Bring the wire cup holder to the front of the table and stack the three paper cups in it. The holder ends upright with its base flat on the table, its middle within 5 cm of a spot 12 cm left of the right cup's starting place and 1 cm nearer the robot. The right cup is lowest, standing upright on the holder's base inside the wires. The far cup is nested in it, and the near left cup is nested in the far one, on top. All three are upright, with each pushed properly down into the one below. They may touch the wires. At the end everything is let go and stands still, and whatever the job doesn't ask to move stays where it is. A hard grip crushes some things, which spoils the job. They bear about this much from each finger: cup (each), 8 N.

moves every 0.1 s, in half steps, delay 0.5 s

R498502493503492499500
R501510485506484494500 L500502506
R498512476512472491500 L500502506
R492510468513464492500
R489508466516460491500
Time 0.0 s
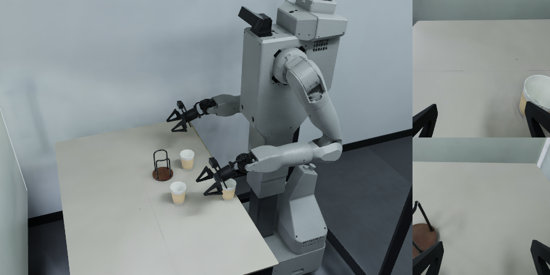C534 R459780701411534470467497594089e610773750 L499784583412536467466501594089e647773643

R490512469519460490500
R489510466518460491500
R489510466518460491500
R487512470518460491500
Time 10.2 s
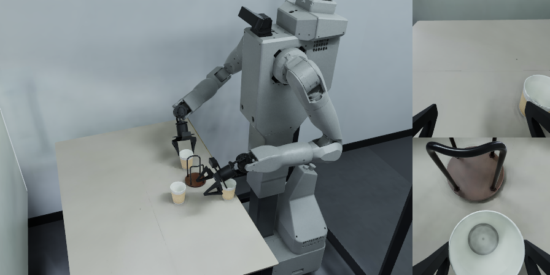C534 R481802668514582445403500474072e532757789 L499784583412536468466501594089e647773643

R501380485
R503366473
R511374463
R520406450
R527436442
R526466445
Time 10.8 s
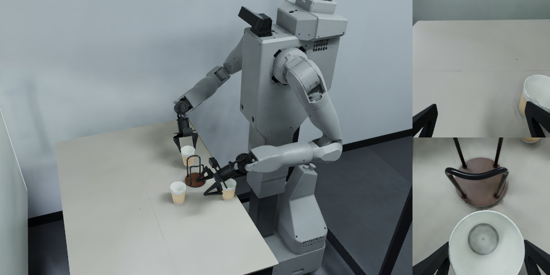C534 R483789666515582445403501474072e529756788 L499784583412536468466501594089e647773643

R517484457
R510494478e500516475
R505496491e505510487
hold
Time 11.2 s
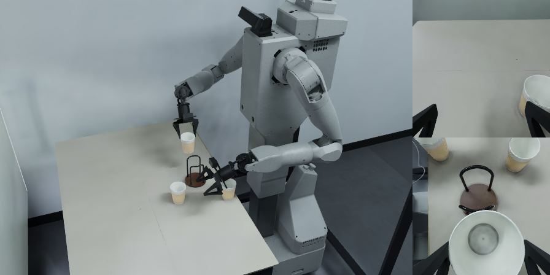C534 R485769658514582445403499475072e520754784 L499784583412536468466501594089e647773643

hold
hold
R511502481
R519502458499502502500
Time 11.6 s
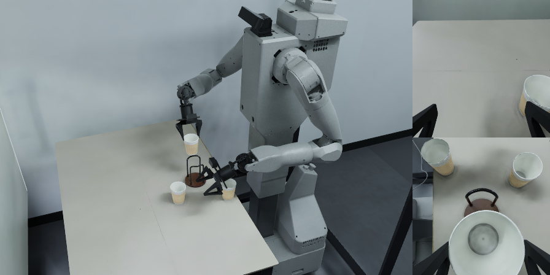C534 R488767652514582445404499474072e518757778 L499784583412536468466501594089e647773643

R534510433497502501500e568580397
R546520423496500501500e563570399
R536540439e561552430
R523556459497500501500
R511578487
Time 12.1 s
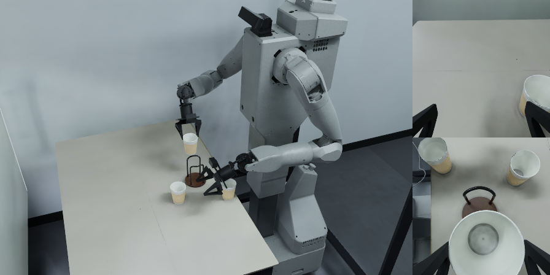C534 R487766651511583445403496475072e522761772 L499784583412536468466501594089e647773643

R501592503
R503596503e576526489
R504596501e576526482
R513574494
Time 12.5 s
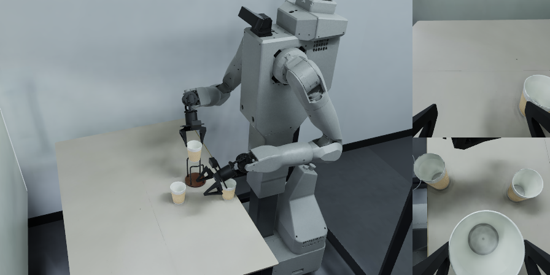C534 R494775639510582443403495475072e534772760 L499784583412536468466501594089e647773643

R514554496
R503534499
R500524500e524508487
R498512499e521506488
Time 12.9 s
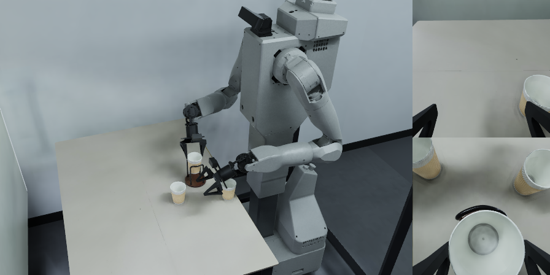C534 R491791641508583444403493476072e543775759 L499784583412536468466501594089e647773643

R501504496
R508502496
hold
hold
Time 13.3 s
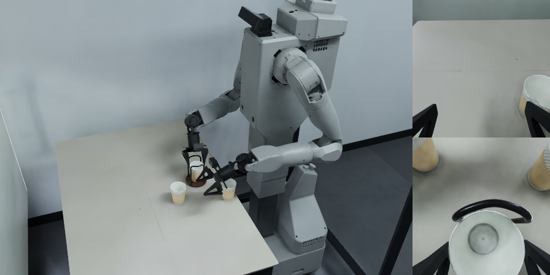C534 R493799640510582444403495475072e550777757 L499784583412536468466501594089e647773643

hold
R502500501500500500519 L494500504499508497500
R500498500500500500519 L488500509500514494500
R497478509500500500511 L480502514498526489500
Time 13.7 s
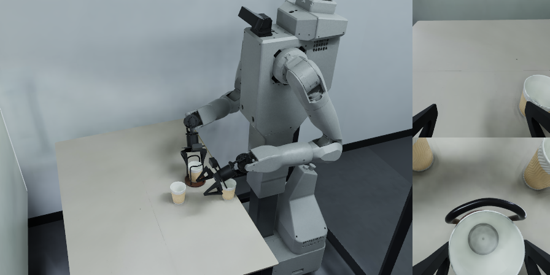C534 R493800640509582444403495476072e551778755 L499784583412536468466501594089e647773642

R495460520e501498504 L473498518498534489500
R486438546494500500500e505496523 L468496518496538486500
R472426567490502499500 L467500516495538485500
R472448592482500491500 L466500518495540485500
R467472605476498490500 L467498516496540486500
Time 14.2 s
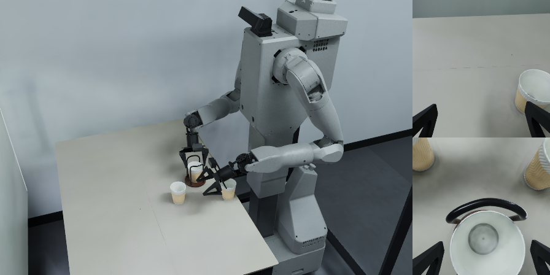C534 R494800640511582444403496475089e551778756 L498785586412540476475502597089e647774635

R474494599479500488500 L468498512495538485500
R484506583483500488500 L466498511495538485500
R491504556488498492500e515484543 L468498514495540485500
R491502539491500495500e503484539 L467498510495538485500
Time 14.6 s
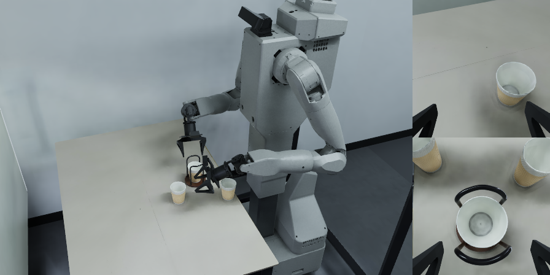C534 R489784651512576437403495475089e553777761 L492785592413549501504504600089e644774616

R496504522 L468502506494536487500
R493504513 L468506506496536488500
L466516507497526490500e439474428
L462522506496518494500e444484455
